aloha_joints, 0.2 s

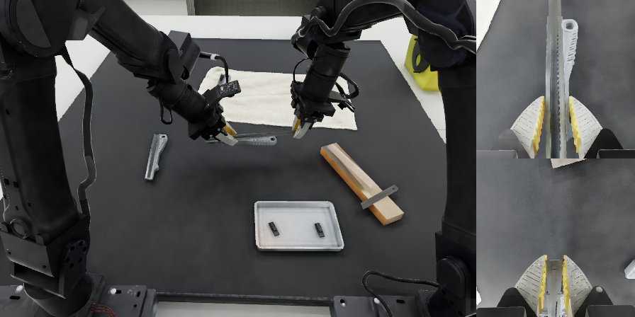R joints 21 122 92 -59 -15 99, 369 -86 72, -7 25 -97, -98 -19 2, 12. L joints -14 108 60 -21 36 56, 341 57 76, 11 -65 -75, -98 -18 1, 22. Camera -185 19 509, 73 3 -69, 4 -100 0
[-0.243, 1.881, 1.049, -0.373, 0.634, 0.973, 0.25, 0.366, 2.131, 1.612, -1.032, -0.264, 1.735, 0.14]

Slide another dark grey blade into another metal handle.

[-0.243, 1.881, 1.049, -0.373, 0.634, 0.973, 0.00, 0.370, 2.133, 1.613, -1.029, -0.277, 1.741, 0.07]
